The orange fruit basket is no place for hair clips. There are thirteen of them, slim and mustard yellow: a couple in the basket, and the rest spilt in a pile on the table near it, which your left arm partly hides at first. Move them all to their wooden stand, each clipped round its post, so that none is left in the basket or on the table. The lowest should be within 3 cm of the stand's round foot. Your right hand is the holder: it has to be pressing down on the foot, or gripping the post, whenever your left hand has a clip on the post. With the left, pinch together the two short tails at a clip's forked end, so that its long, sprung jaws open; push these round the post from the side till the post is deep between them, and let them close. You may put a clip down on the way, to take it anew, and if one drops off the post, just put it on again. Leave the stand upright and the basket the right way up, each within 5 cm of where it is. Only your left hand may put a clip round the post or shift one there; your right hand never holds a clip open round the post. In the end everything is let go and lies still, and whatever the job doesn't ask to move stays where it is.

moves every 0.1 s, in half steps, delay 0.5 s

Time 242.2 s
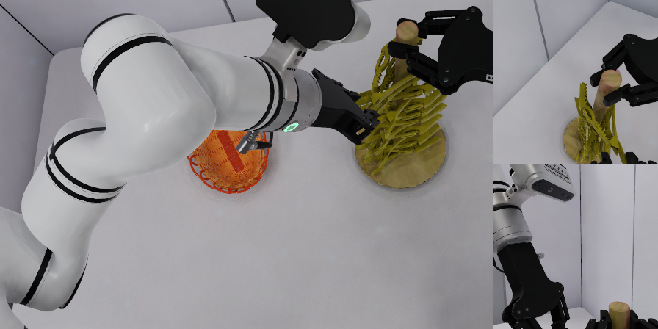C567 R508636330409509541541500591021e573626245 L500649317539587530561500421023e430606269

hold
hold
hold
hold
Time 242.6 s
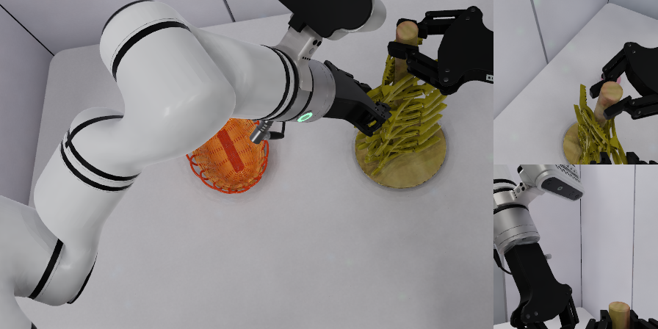C567 R508636330409509541541500591021e573626245 L502649318539587530560500420029e433605270

L491492493500500500509
L482482488500500500509
L458458471500500500506
L438436456
L456460473
L483492496
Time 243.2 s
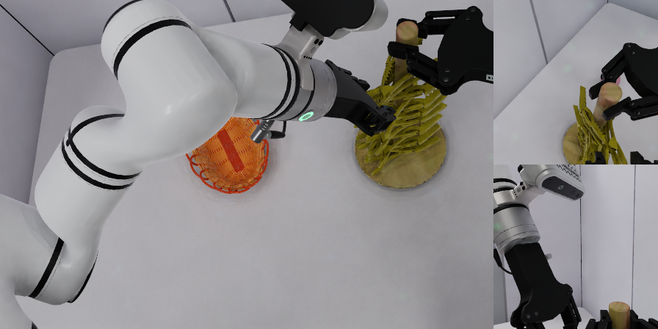C567 R508636330409509541541500591021e573626245 L502649318539587529560500420037e432605271

hold
hold
hold
hold
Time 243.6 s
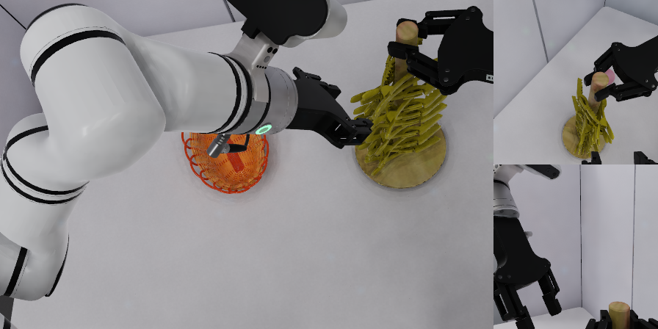C567 R508636330409509541541500591021e573626245 L495639312540587530560499420044e427603271

R500500500500500500526
R500500500500500500526
R500500500500500500521
hold
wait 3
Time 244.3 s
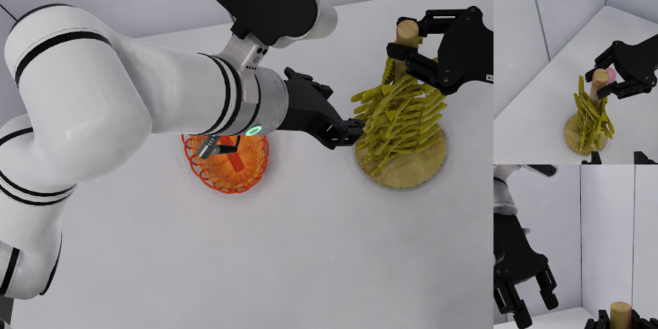C567 R508636330409509541541500591033e573626245 L494639312540587530560500420044e426602271

R509492495
R521484491
R540472483
R554460479
R556460479
R550464479
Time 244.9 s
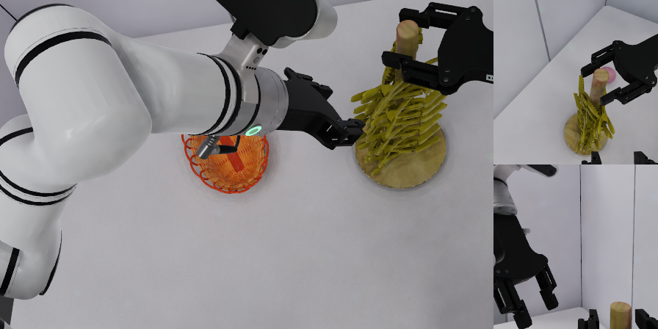C567 R508636330409509541541500591046e574626245 L494639312540587530560500420044e426602271

R529480488
R512496496
hold
hold
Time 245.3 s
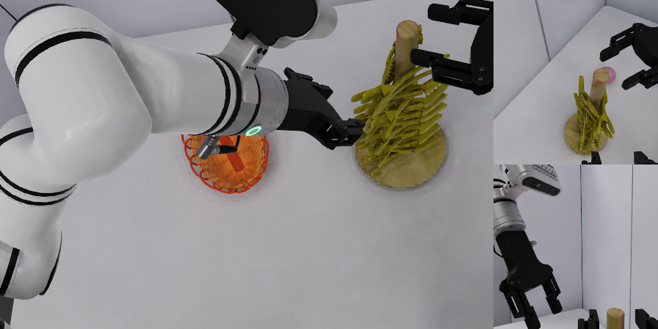C567 R516630326409509540541500591046e578626242 L494639312540587530560500420044e426602271

hold
hold
hold
hold
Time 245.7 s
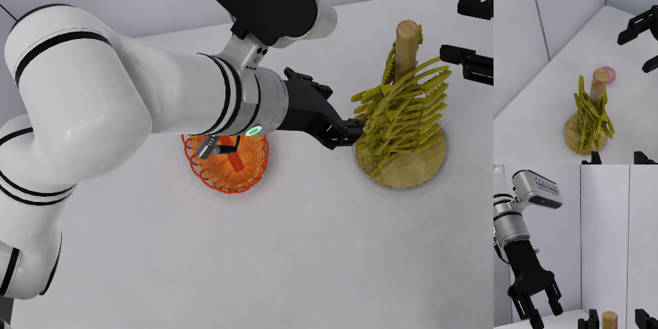C567 R521626325409509541541500591046e581625241 L494639312540587530560500420044e426602271

hold
hold
hold
hold
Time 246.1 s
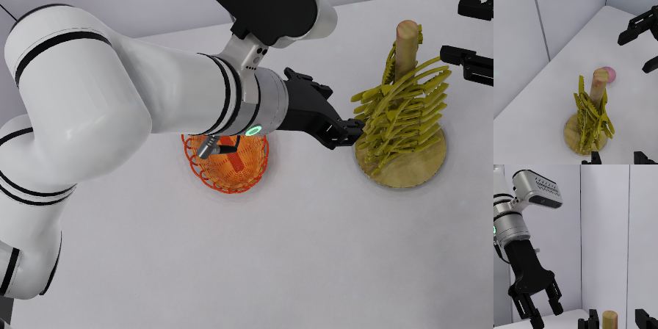C567 R521626324409509541541500591046e581625241 L494639312540587530560500420044e426602271

hold
hold
hold
hold
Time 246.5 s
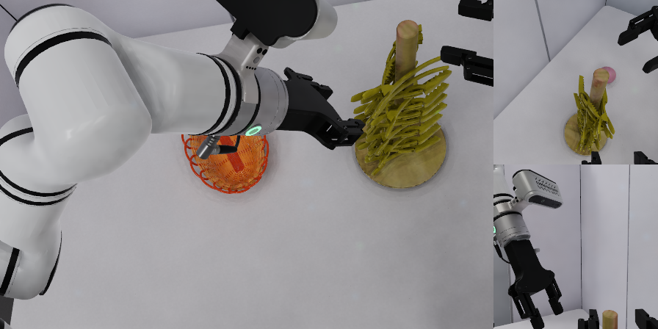C567 R521626324409509541541500591046e581625241 L494639312540587530560500420044e426602271

done
